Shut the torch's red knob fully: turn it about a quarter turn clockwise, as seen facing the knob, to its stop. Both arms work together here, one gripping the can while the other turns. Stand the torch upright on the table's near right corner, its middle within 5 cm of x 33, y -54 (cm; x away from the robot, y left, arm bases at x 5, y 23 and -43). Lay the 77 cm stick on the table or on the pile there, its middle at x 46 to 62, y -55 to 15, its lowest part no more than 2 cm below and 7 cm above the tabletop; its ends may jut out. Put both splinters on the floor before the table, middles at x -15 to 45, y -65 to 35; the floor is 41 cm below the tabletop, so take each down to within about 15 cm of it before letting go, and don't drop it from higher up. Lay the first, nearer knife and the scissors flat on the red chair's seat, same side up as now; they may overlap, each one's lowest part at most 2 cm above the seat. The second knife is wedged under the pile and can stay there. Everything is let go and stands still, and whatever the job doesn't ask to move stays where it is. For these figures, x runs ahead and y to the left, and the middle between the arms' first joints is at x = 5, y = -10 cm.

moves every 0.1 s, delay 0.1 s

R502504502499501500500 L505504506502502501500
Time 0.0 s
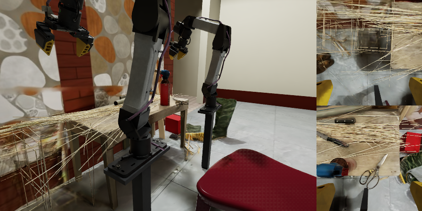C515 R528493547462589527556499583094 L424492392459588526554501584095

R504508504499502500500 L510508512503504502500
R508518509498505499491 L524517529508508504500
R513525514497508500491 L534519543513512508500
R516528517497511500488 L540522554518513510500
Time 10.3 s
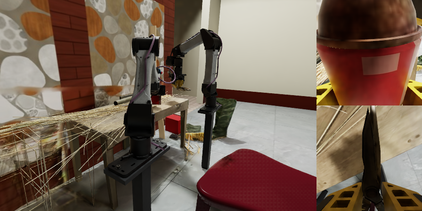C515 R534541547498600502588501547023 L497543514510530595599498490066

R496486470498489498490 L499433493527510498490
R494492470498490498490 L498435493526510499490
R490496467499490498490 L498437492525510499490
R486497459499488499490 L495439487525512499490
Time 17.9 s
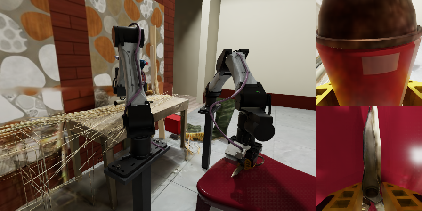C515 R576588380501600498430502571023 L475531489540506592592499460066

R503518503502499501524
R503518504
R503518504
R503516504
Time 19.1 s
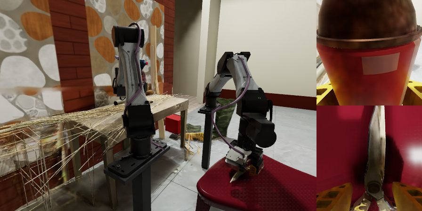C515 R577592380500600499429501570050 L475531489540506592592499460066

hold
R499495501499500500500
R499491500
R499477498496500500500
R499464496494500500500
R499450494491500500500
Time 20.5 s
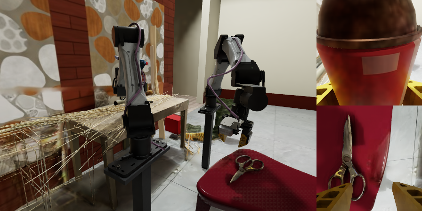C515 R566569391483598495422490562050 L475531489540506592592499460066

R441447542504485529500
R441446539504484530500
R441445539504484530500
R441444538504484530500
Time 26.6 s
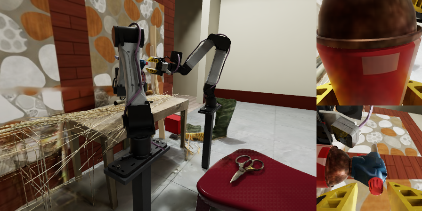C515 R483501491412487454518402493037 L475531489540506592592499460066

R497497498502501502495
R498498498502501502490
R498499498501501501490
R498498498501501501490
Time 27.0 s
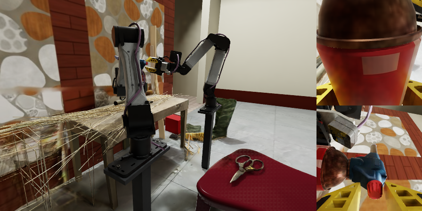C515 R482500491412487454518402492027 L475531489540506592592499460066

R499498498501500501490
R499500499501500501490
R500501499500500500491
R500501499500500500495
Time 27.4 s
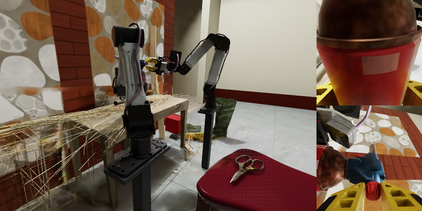C515 R482499491412486455520402491018 L475531489540506592592499460066

R500501499500500500495
R500501499500500500495
R500501499500500500505
hold
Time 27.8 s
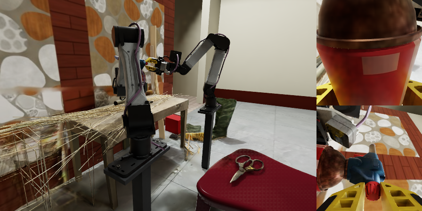C515 R482499491412486455520402491018 L475531489540506592592498460066

hold
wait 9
R501501499489497494500
R501501499479496489500
R501501499461493480500
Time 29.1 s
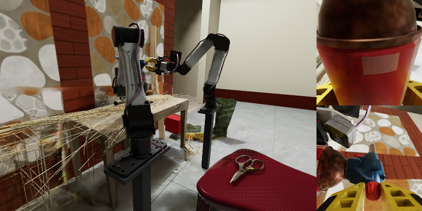C515 R482499491412486455518402494018 L475531489540506592592498460066

R501501499448490473500
R501501500437488468500
R501502500431487465500
R501502500428487463500
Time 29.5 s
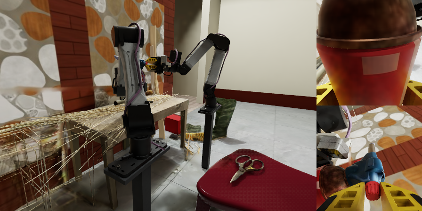C515 R482499491412485455495408539018 L475531489539506592592499460066

R501502500427487462500
R501502500433488465500
R500503500438488467500
R500503500448490472500
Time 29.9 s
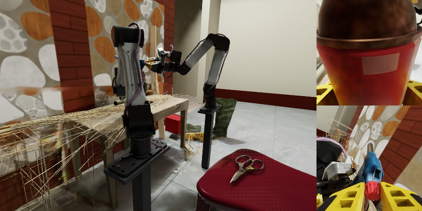C515 R482499491412485455468449580018 L475531488540506591592500460066

R500503500456492476500
R500503500466493481500
R500503500471494484500
R500503500478495487500 L498500501
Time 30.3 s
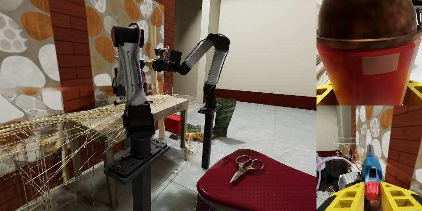C515 R482499491412484456456496590019 L475531488541506591591497459066

R500503500483496490500 L498500501
R500503500488497492539 L498500501
R500503500492497494539 L498499501
R501503500495498496524
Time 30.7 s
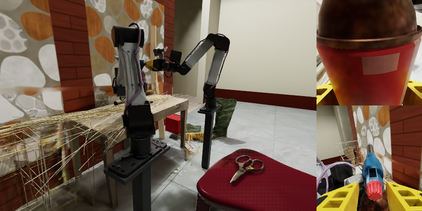C515 R482499491411484456454511588033 L475531489540506591592498460066

R501502500497499497500 L502500499
L503499498
L503499498
L503499498
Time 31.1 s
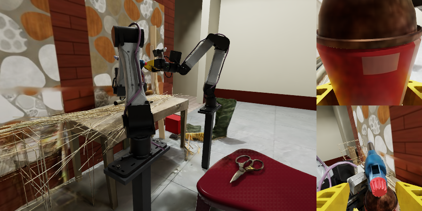C515 R482500490412486455453517587057 L474531489537506593593499463066

R501498501 L503499498
R501498501 L502500499
R501497501
R501497501
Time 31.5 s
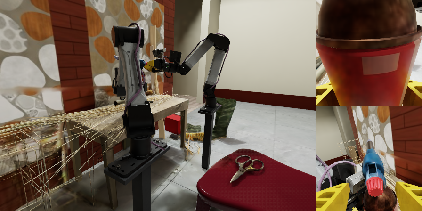C515 R482500490412487455453518587057 L475531489539506592592499461066

R501497500
R501498500
hold
hold
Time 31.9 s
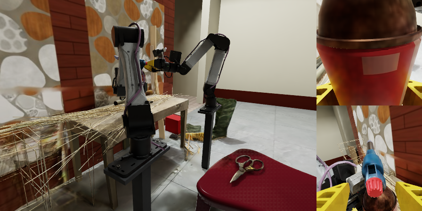C515 R482500490412486455453517587057 L475531489540506592592499460066

hold
R498499498503500499500
R495499497505500497500
R490499495509500493500
R485498494512500490500
R483499491515499487500
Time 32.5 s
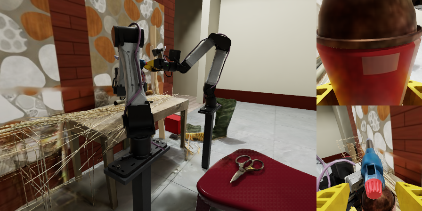C515 R481500490411490455454515587057 L475531489540506592592499460066

R484505491515500485500
R488512495512501486500
R490515497510502486500
R491514498510502487500
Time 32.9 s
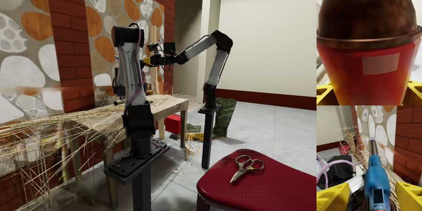C515 R477497487412505452453507588057 L475531489540506592592499460066

R489508498510501489500
R489505498509501491500
R489509498509501491500
R490512497508502490500
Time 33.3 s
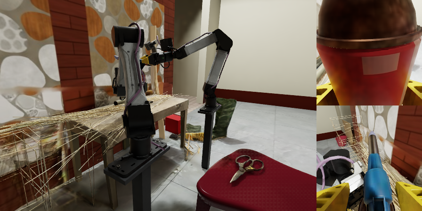C515 R475497486413515453453504588057 L475531489540506592592499460066

R492511498506502492500
R494508500504502494500
R495507502502501496500
R494504502502501498500
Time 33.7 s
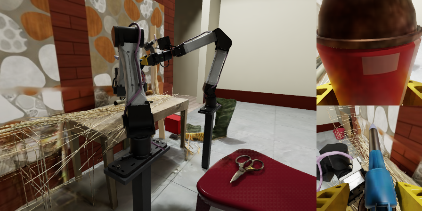C515 R474499485414524455454502589057 L475531489540506592592499460066

R494502501
R494500501
R495499501
R497499500
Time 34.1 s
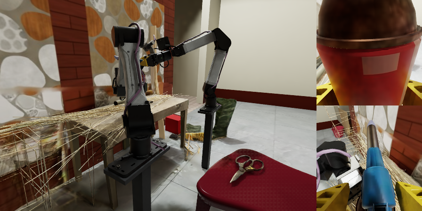C515 R473500485414526456455501589057 L475531489540506592592499460066

hold
hold
hold
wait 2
R500500500500500500460
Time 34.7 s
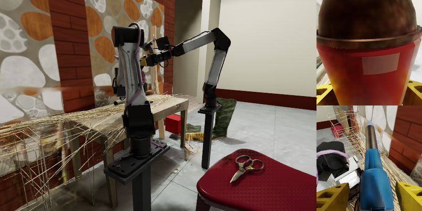C515 R472500485414526456455501589057 L475531489540506592592499460066

R500500500500500500460
R500500500500500500461
R501500499499499500471
R501500499499499500471
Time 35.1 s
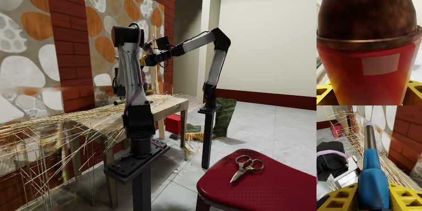C515 R472500486414526457455500590029 L475531489540506592592499460066

R501500499499499500471
L499500499500500500530
L498501497500500500530
L497503494499500500526
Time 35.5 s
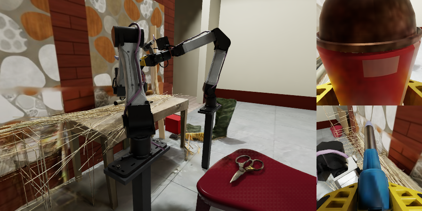C515 R472501486414528457455502590029 L475530489540504592592501460081

R500491499500499504490 L498512490496500499500
R501483506500501507490 L496518487493500498500
R503482512501502508490 L495522483492501497500
R509482525501506508490 L495522482492501497500
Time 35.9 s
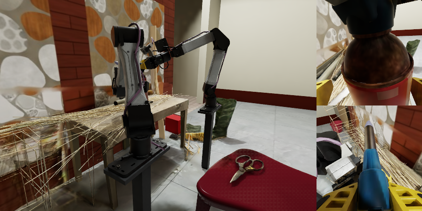C515 R473505486416532457456504589029 L474528487539501592592504461094

R514482537501509508490 L497520482492501498500
R514480538501509508490 L499518484492501498500
R516480537502509508490 L498514480490500498500
R519483535502508506490 L496511474488498499500
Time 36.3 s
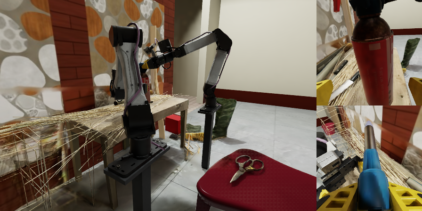C515 R476505495412531464463505593029 L472531484538502592592503462094

R521487533501507505490 L494511472487497499500
R525489533501508504490 L493513468484496498500
R528490532502508504490 L492518465480495498500
R528491529502507504490 L492523463478494497500
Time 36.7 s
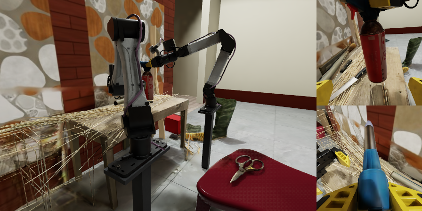C515 R482503509408529475475504597029 L469526477534504594594505466094

R530491528502507503490 L492522462477493497500
R531492527502508503490 L491525461475492496500
R531494525502507502490 L492529462474493495500
R533495524502507502490 L491529460474492495500
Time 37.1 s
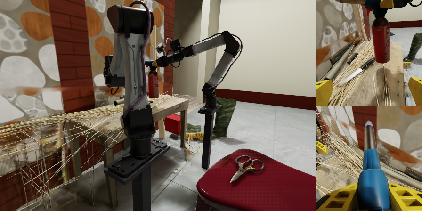C515 R490502518405528484484503599029 L466521468528511595596506471094

R534495524502507502490 L491531458473492494500
R533497522501507502490 L493532459473493494500
R534497521501506502490 L493530458473493493500
R534497520501506501490 L494527459473493493500
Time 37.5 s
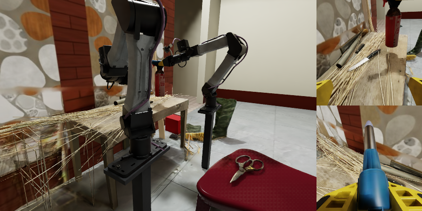C515 R502501530404527497498503600029 L461518458517524596598505481094

R533497519501505501490 L493521461475493494500
R534497518501505501490 L493515461476493494500
R534498518501505501490 L494514459476493494500
R533498516501505501490 L496516459476493493500
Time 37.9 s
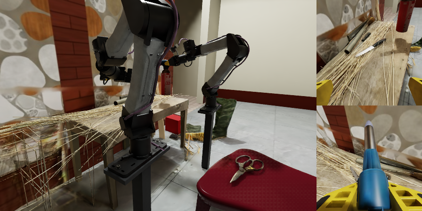C515 R513501539404527508509502600029 L456516449508536593599505489094

R533498516501505501490 L497515459477494493500
R533497516501504501490 L498515458477494493500
R530496514501503501490 L499515461478494492500
R530494515501503501490 L503515465480496492500
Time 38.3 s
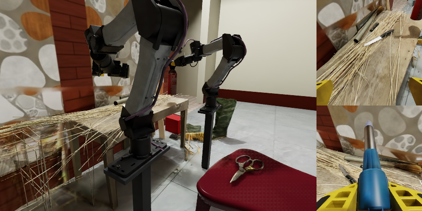C515 R524502548406527520521502598029 L450512441499546589600506498094

R530491516501503501490 L507517469482497491500
R522488511 L510519474485499491500
R519488508502501502490 L512519479487500491500
R518489506502500503490 L513518484490500492500
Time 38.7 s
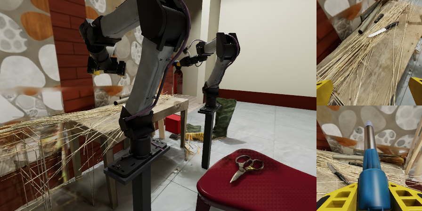C515 R535502556409528530531502595029 L448511436496554584600506501094

R517494506501500503490 L512515487491501492500
R517498508501500502490 L512514488492501493500
R509506502501498502490 L512514488492501492500
R503512497501496503490 L511514489493500493500
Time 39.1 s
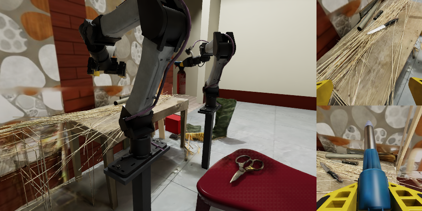C515 R541503561411529535536501593029 L448512434496556583600505501094

R499517494501495503490 L509511491494500493500
R498522493500496504490 L508509493496500495500
R498513495500496503490 L506507495496500496500
R498509496501496504490 L504505497498500497500
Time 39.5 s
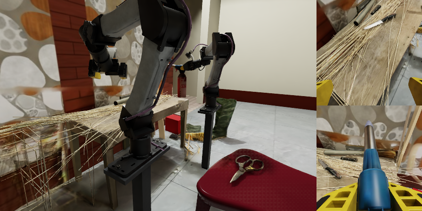C515 R541510560411529534536502593029 L450514433499560580600501501094

R498505497502496503490 L502503498
R498507496502496504490
R498509495500497503490
R498507495500497503490
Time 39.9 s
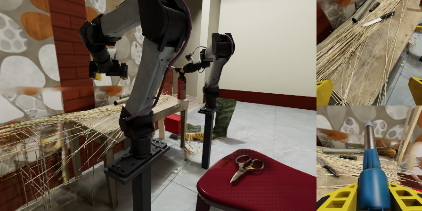C515 R541513561410529534536501593029 L451515432500561579600499501094

R498506496500497503490
R498506496500497503490
R498506496500496503490
R498506496499497503490
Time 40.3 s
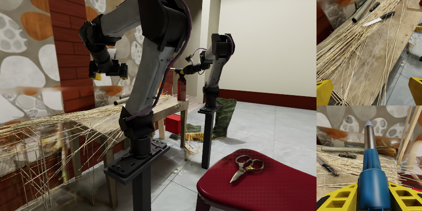C515 R541516561410528534536500593029 L451515432500561579600499501094

R498504495499497503540
R499504495499497503540
R499504494498497503540
R500509494495499502518
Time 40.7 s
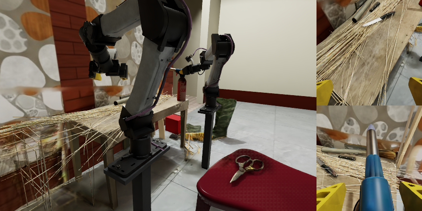C515 R541515561409525534534496594069 L451515432500561579600499501094

R501511494493500501513
R501513494492500500506
R501512494492500500500
R501510495493500500500
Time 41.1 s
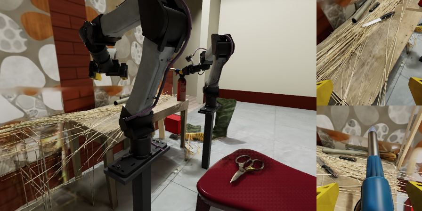C515 R541515561409524533533496594084 L451515432500561579600499501094

R501508496494500500500
R500505498496500500500
R500503499
hold
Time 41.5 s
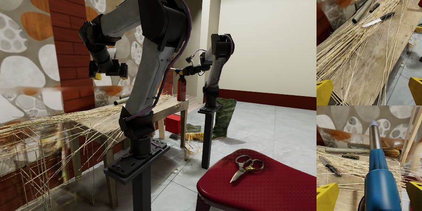C515 R541517559409526531533502594084 L451515432500561580600499501094

hold
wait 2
R501495500
R502490500
R506477499
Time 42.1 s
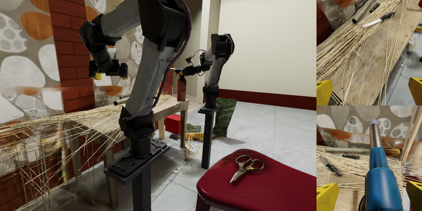C515 R541517559409526531533503594084 L451515432500561580600499501094

R508463499
R510451497503500500500
R510449493
R504456486501496498500
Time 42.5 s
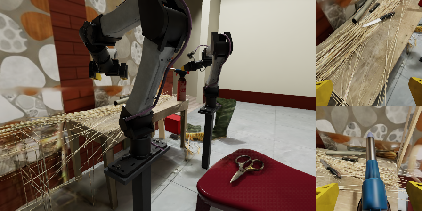C515 R544510560409526533534502594084 L451515432500561580600499501094

R498462480501494496500
R482477470503489491491
R471489463504485486491
R461500459506482481486
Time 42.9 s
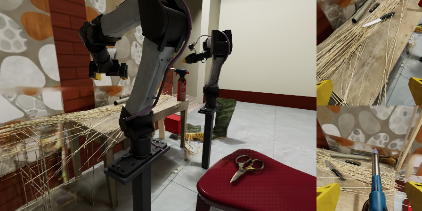C515 R543496555408528527527496596079 L451515432500561579600499501094

R461503461510483478491
R462509467512485476488
R463512472514486476492
R463517480515488476488
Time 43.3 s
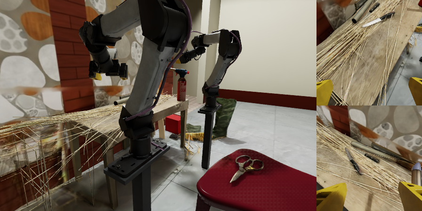C515 R527497540410544505499486599063 L451515432500561579600499501094

R462520487516489476491
R462525493516489477487
R461525497518489478492
R460527499519488479488
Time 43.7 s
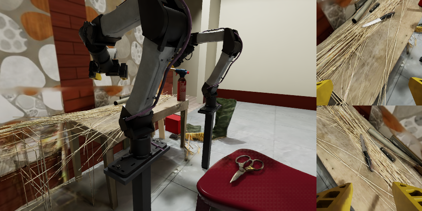C515 R513506530424564491473480594047 L451515432500561579600499501094

R459528499520486481492
R459530500520485482487
R459531500520484482491
R459532499520483483488
